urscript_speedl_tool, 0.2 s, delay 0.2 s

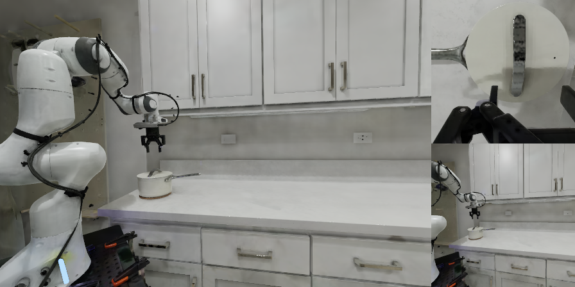R -373 81 1037, 1 100 5, -99 1 12, 70. Camera 342, 0 4 100, 100 2 0

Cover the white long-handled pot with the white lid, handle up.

speedl(in_tool([0.000, 0.000, 0.000, 0.00, 0.00, 0.00]), a=5)
rq_move(51)
